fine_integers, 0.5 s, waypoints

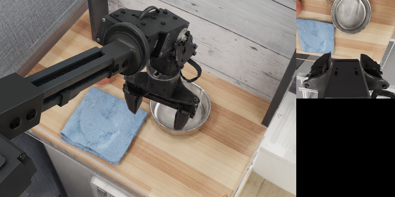R 271 -9 117, -3 2 -100, 18 -98 -3, 56. Camera 17 -162 623, 44 29 -85, 55 -83 0
27057,-917,11738,-31010,-2887,431,5600

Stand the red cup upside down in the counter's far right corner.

33484,14460,8444,-31232,-3809,-20,5600
